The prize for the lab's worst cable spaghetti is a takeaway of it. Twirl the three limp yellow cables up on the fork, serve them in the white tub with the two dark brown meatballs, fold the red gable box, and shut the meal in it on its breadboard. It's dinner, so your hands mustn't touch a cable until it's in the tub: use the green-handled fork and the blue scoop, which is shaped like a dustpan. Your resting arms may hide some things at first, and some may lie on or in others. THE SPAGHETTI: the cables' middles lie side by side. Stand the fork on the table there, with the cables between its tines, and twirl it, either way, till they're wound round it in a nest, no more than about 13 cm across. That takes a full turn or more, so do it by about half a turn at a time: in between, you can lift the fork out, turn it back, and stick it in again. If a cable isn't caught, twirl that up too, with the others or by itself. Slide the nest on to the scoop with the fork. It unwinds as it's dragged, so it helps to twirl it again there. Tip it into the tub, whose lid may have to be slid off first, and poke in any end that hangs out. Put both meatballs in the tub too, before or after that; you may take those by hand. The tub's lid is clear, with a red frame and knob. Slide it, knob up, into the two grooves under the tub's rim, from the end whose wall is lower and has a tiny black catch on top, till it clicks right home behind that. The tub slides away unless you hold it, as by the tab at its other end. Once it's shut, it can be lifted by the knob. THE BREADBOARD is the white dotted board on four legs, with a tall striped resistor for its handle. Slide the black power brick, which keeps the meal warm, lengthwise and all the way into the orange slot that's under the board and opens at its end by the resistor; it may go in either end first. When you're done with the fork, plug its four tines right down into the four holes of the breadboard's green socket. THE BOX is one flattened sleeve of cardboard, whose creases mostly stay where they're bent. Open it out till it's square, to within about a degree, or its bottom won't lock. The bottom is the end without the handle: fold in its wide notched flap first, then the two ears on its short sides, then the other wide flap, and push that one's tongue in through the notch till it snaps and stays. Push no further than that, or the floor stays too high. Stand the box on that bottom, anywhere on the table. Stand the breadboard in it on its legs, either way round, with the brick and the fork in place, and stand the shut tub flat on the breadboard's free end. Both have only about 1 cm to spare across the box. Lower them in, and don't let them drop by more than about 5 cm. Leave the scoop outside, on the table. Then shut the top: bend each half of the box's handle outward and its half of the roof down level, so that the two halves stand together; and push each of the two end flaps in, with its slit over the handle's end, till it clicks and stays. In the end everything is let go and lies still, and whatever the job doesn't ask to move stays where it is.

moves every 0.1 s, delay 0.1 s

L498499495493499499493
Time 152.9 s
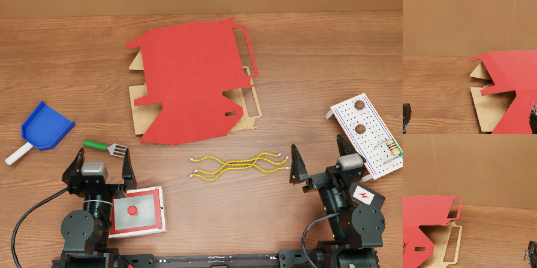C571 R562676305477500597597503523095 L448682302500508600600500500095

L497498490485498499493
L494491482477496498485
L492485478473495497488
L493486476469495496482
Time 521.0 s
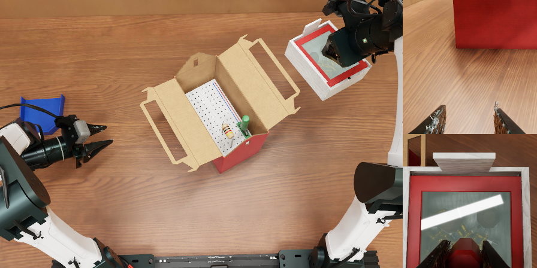C571 R565656348477591536586502551022 L442706319584534542545499411039

R454471483507506503490
R454472484507506503490
R455472485507506503490
R456472487507507503490
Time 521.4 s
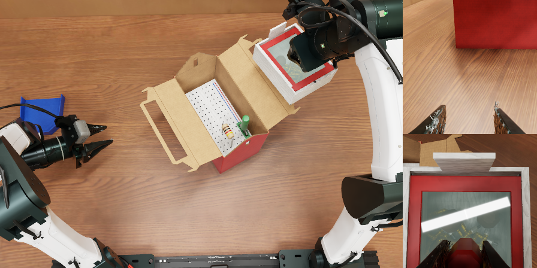C571 R547656346477590536585501553022 L442706319584534542545499411039

R456472490507507504490
R456472492508507504490
R456473494508507504490
R459482497506507504490
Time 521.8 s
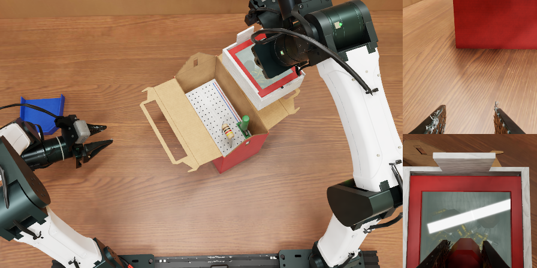C571 R530653342477590537585500553022 L442706319584534542545499411039

R463487499505507504490
R472497500504507503490
R477503500504506502490
R481507500504506502490
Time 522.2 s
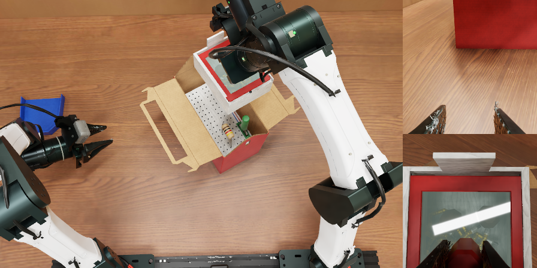C571 R515656341477590538585500552022 L442706319584534542545499411039

R483511499502505501490
R489502499504505503490
R494496499505505504490
R500497500505505504490
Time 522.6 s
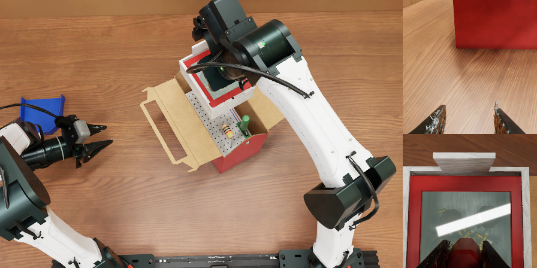C571 R508666341479590538586499551022 L442706319584534542545499411039

R503494500506504504490
R504488499506503504490
R505482498507503505490
R505473499508503506490
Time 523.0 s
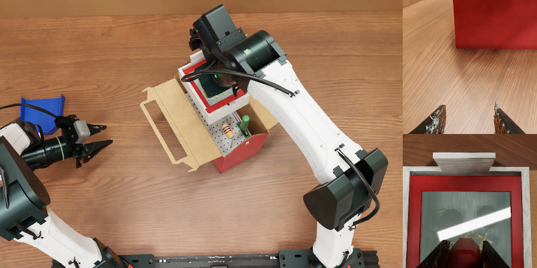C571 R507675342480591536587499550022 L442706319584534542545499411039

R505468497508503505490
R503466498507502506490
R501467500507501506490
R501467500507501506490
R501467500507501506490
R501467500507501506490
R501467500507501506490
R501467500507501506490
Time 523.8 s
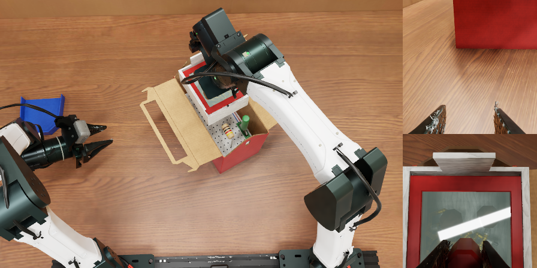C571 R507676342480591537587499550022 L442706319584534542545499411039

R501471500506501505490
R501480501504501504490
R501493501
R500502501
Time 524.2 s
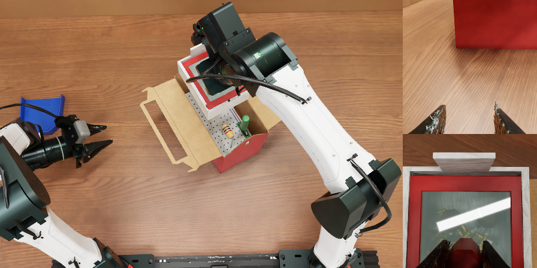C571 R507667342476587542587499550022 L442706319584534542545499411039

R500503501
R500503501
R500503501
R500503501
R500503501
R499503501
R499503501
R499503501
R499504501
R499505501
R499507502
R499507502
R499507501
R499505501
R500504501
R500504501
R500504501
R500504501
R500504501
R500504501
R500504501
R500504501
R500504501
R500504501
R500504501
R500504501
R500503501
R500503501
R500504501
R500505501
R500506501
R500506501
R500504500
R500503500
R500503500
R500503500
R500503500
R500503500
R500503500
R500503500
R500503500
R500503500
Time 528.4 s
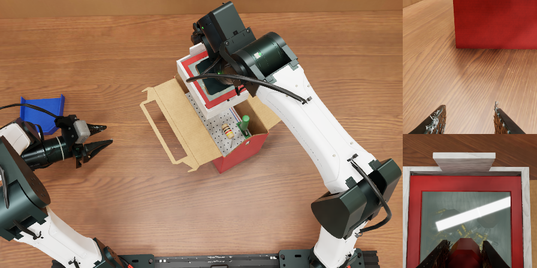C571 R507667342476587542587500549022 L442706319584534542545499411039

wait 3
R501506499
R501511498498499500490
R501515498
R502518497497499499490
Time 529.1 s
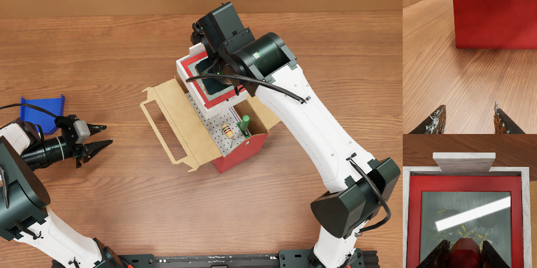C571 R506669342475588542587501550022 L442706319584534542545499411039

R503518498
R504518498
R504519498
R505518497
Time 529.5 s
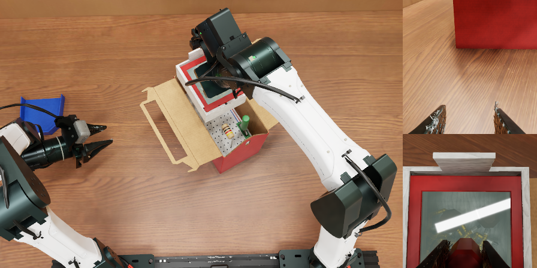C571 R506674342476588540587501550022 L442706319584534542545499411039

R505515497
R505513497
R505512496
R505511496
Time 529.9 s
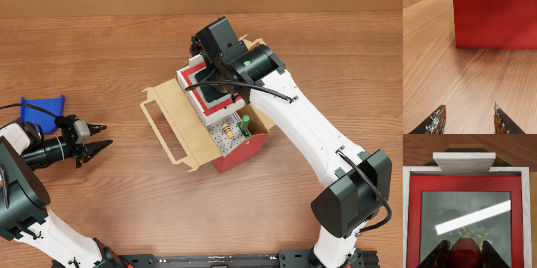C571 R506681343476589539587501550022 L442706319584534542545499411039

R505510495
R505509495
R505507495
R505506495
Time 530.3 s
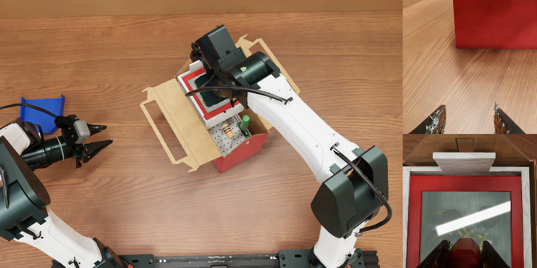C571 R506686342477589539587501550022 L442706319584534542545499411039

R505500495
R505496495
R504491497
R503489498503500501490
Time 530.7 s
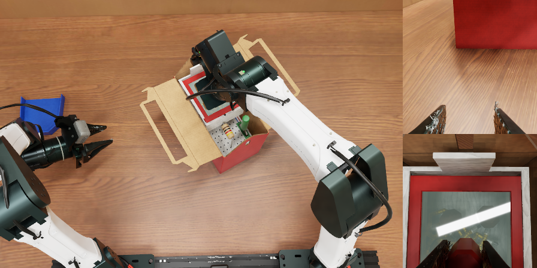C571 R506689342477590538587501550022 L442706319584534542545499411039

R503489498503500501490
R503489498503500501490
R503489498503499501490
R503489498503499501490
R503490498503500501490
R503490498
R503491498
R503491497
R503491497
R503491497
R503491497
R503492497
R502493498
R502496498
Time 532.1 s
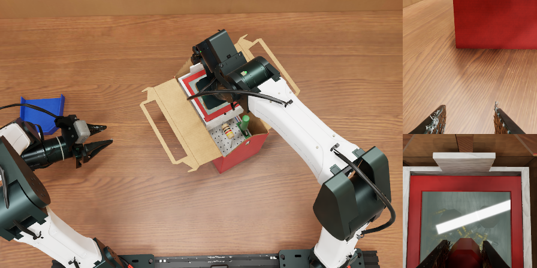C571 R506687342476589539587501550022 L442706319584534542545499411039

R502498498
R502498498
R502498498
R502498498
R502498498
R502497498
R501497499
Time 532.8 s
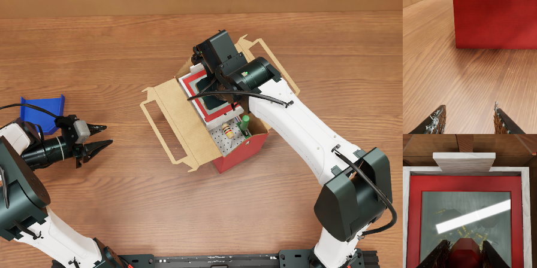C571 R507687342476589540587501550022 L442706319584534542545499411039

R501498499
hold
hold
R501498499
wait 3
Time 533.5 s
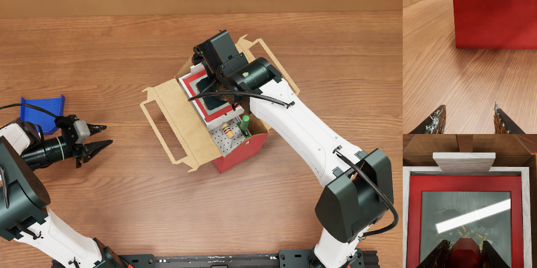C571 R507687342476588540587501550022 L442706319584534542545499411039

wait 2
R500508500
R501516500499500499490
R501524499497500498490
R502528499497500497490
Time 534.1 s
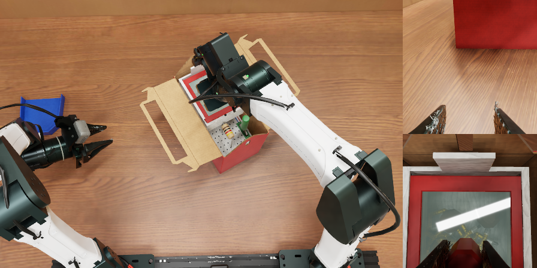C571 R507689341476588540587501550022 L442706319584534542545499411039

R501528501497500497490
R502530500497500497490
R501530501497500497490
R502530500496500496490
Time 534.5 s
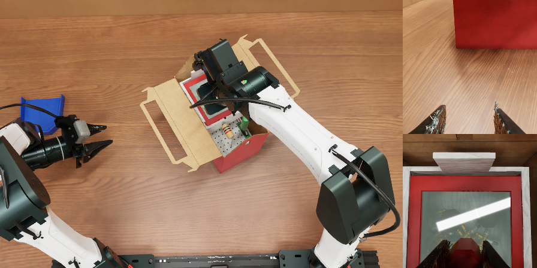C571 R507693341475588541587501550022 L442706319584534542545499411039

R502529500496500496490
R501530501496500496490
R502531501495500496490
R502532500495500496490
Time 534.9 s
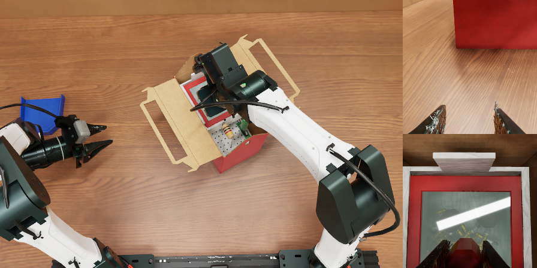C571 R507696341475588541587501550022 L442706319584534542545499411039

R499524505497500497490
R496515509498500498490
R497513509498500498490
R497511509
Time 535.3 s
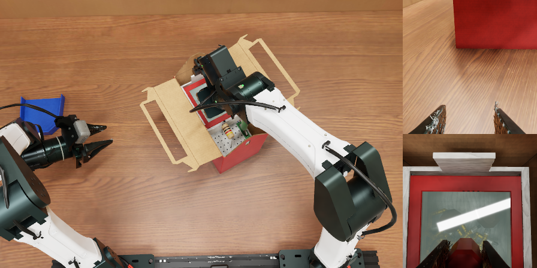C571 R507699342476588540587501550022 L442706319584534542545499411039

R498508506
R499507503
R499508503
R499507503
R499508503
R499508503
R499508503
R499508503
R499508503
R499507503
R499507503
R499506503
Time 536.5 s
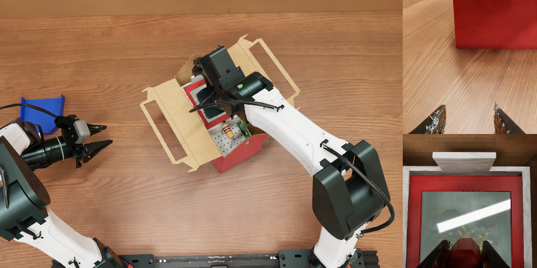C571 R507699342476589540587501550022 L442706319584534542545499411039

R499505503
R499506503
R499506503
R499506503
R499506503
R499506503
R500505502
R500505501
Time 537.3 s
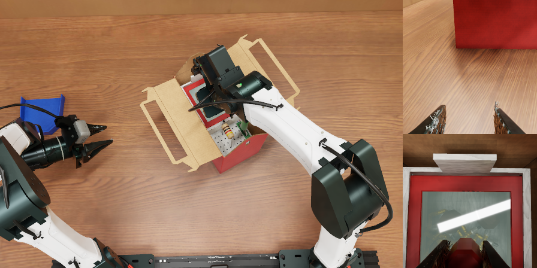C571 R506699343476588540587501550022 L442706319584534542545499411039

R501505500
R501505499
R501505499
R501505499
R501505499
R501505499
R501505499
R501505499
R501505499
R499507501496500498490
R498509504494499496490
R498509503493499496490
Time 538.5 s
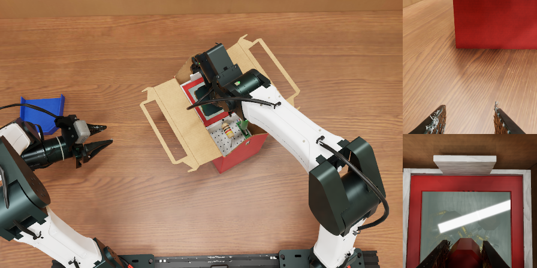C571 R505700344477589540587500550022 L442706319584534542545499411039

R499509500493499496490
R501509498494499497490
R502510497495499498490
R503508495496500499490
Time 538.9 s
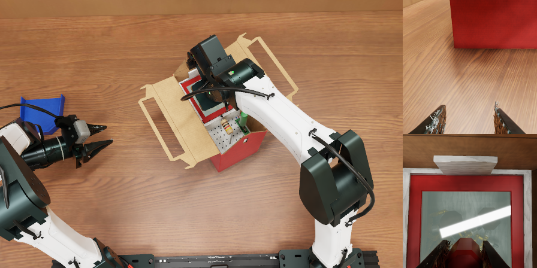C571 R505699346480591537586499550022 L442706319584534542545499411039

R504507494497500499490
R503506494497500499490
R503507493497500499490
R503506493497500499490
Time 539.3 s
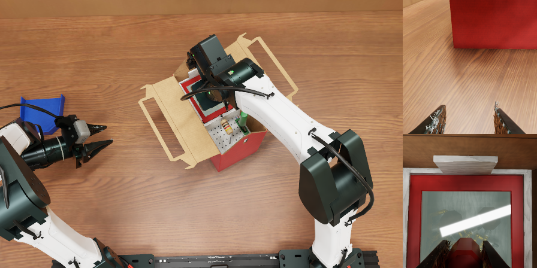C571 R505699346480591536586499550022 L442706319584534542545499411039

R503507493497500499490
R503506493497500500490
R503507493497500500490
R503507493496500499490
R503507493497500499490
R503506494497500499490
R503507493497500499490
R503506493497500500490
R503507493497500500490
R503507493497500500490
R501506496498500500515
R499506500500500500515
R499506500500500500513
R501506497
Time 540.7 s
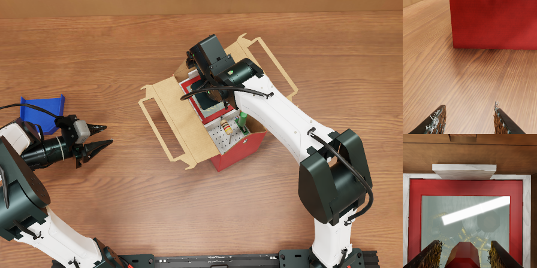C571 R504700347479590537586499550035 L442706319584534542545499411039

R502494495
R502483494
R502471495 L503492497495496496500
R500463497 L505485493490491492500
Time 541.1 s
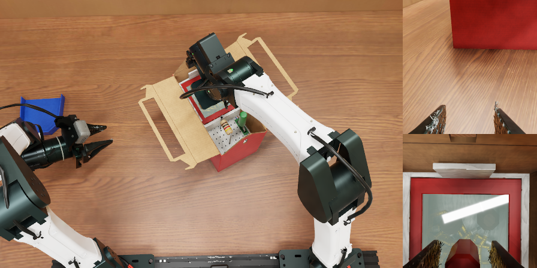C571 R504698346480591536586499550036 L442706319584534542545498411039

R500453498 L510474487481485486500
R500446498 L512465484474480481500
R501440500500500502500 L514461482467477476500
R503441500498500503500 L514461481463475473500
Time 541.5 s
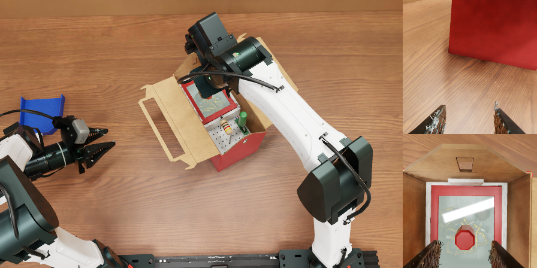C571 R505679346480591536586499550036 L447697314581533549557476422039

R525454499494500513500 L516464481460474472500
R546466498490501523500 L517467481458474472500
R563475493485500530505 L521471483457473471500
R564471485484498535505 L523476486456473471500
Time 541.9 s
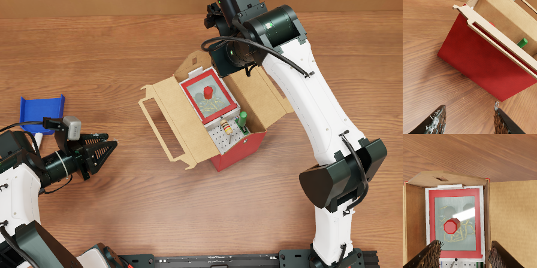C571 R520669351469590530589516543038 L452684308574533559565443450039

R556477482485496540500 L529485493455473469500
R549486485485494542500 L532492499454472469500
R545493487487494542500 L533501504455473470500
R541497494491494542500 L532505507457472473500
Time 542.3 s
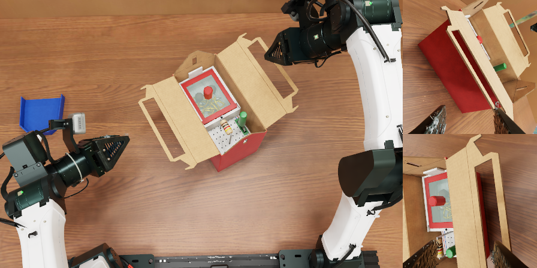C571 R543666350444581519581549532040 L461677307570534562558422477039

R528507497494494535500 L522509508463475478500
R518513497497495529500 L511511508469477483500
R503506496503495520500 L501511507479483490500
R493500493506496513500 L497509505488488495500
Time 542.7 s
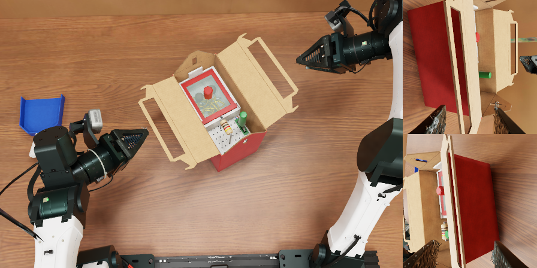C571 R558673350421560510561575524040 L471677308567541563540410516039

R489496493504497509500 L495506504495492498500
R491491492503498506500 L495504503498495500500
R491487495503498504500 L496504502498497501500
R491490496503498503500 L497503502
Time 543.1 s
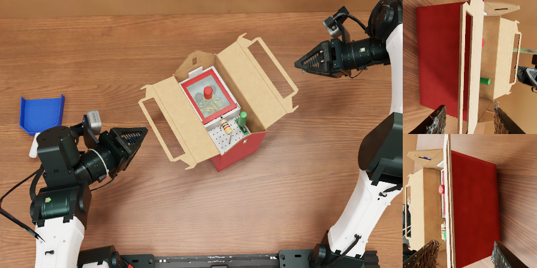C571 R557675350419557510558577527040 L470678309565541564537410521039

R492490496502498503500 L497503502
R493490496502499503500 L497503502
R493489496502499503500 L497503502
R493489496502499503500 L498503502
R493490496502499503500 L498503502
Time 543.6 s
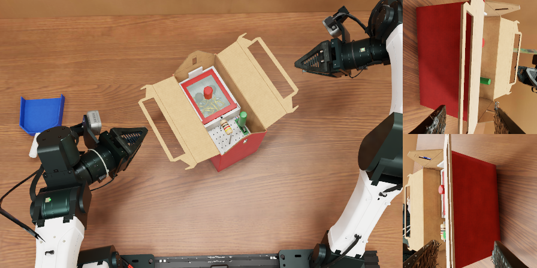C571 R557675350419557510558577527040 L470678309564542564537410522039

R493489496502499503500 L498502502
R493490496502499503500 L498502502
R493489496502499503500 L498502502
R493489495501499503500 L498502502
R493489495501499503500 L498502501
R493489495502499503500 L499501501
R493489496502499503500 L499501501
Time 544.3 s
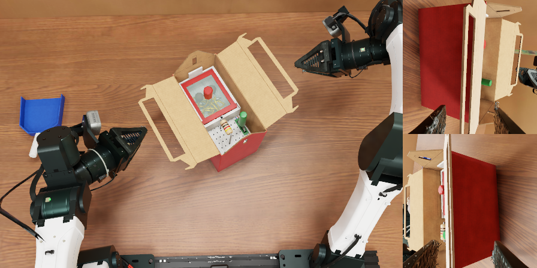C571 R557675350419557510558577528040 L469678309564542564537410522039

R493489495501499503500
R493489495501499503500 L499501501
R493489496502499503500
R493489496502499503500
R493489495501499503500
R493489495501499503500
R483492493502498502500 L506507504
R473493490502497502500 L512514506498499499500
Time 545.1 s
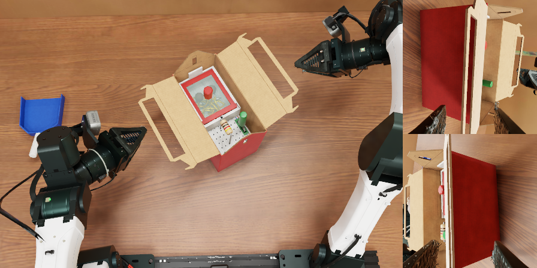C571 R557675350419557510558577528040 L469678310563543565538410522039

R467497487500497502500 L516520507497498498500
R467495486499498503500 L515522507495497498500
R473495487498499503500 L512518508495497499500
R477495488497500503500 L510515509496497499500
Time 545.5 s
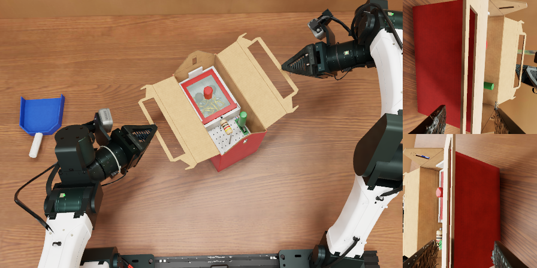C571 R550679350419558509557575533040 L475682312564542565537410521039

R479495489498500503500 L508513509497497500500
R479494489498500503500 L508513508497498500500
R484490489 L504510504
R488488488 L502508501
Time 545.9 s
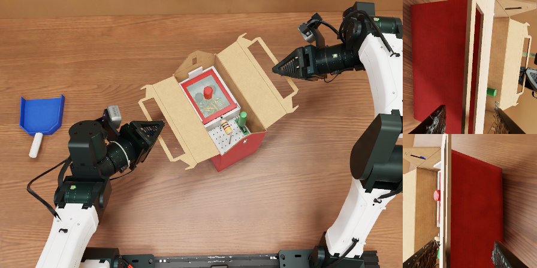C571 R546682351419558509557576531040 L478685316563543565537410524039

R494489492500501502500 L500501499501499500500
R497491494 L500496499503500500500
R496490493 L500497498
R496489492 L501497499
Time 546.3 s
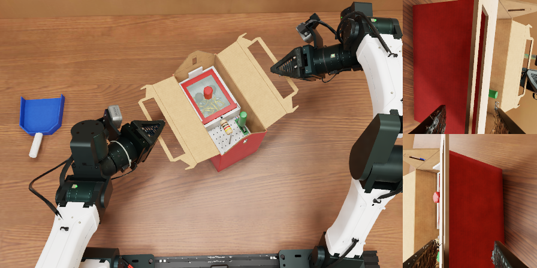C571 R545682351419558509557576531040 L478685316563543565536410524039

R495489492 L501498499
R495489492
R495489492
R496489492
R496489492
R496490492
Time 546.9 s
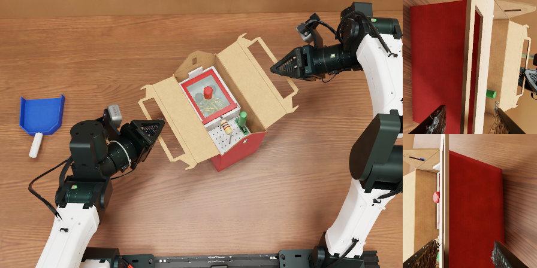C571 R545682351419558509557576531040 L478684316563542566536410523039

R496490492
R496490492
R496490492
R496490492
R496490492
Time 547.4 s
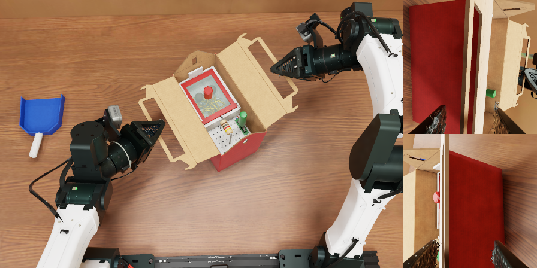C571 R545682351419558509557576531040 L478684316563542566536410522039

R496491494
R497494496
R497498498
R497500498
